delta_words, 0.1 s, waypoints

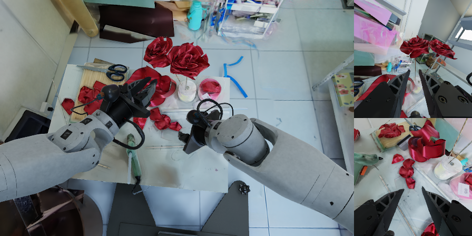R 29 682 201, -45 81 36, 62 0 78, 51. L -70 562 298, 59 21 78, 79 -34 -51, 27. Camera 734, 1 95 32, 100 -1 0

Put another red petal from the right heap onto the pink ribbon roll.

R left 3 down 3 away 1 tipaway 0 close 1 L right 1 down 1 open 1
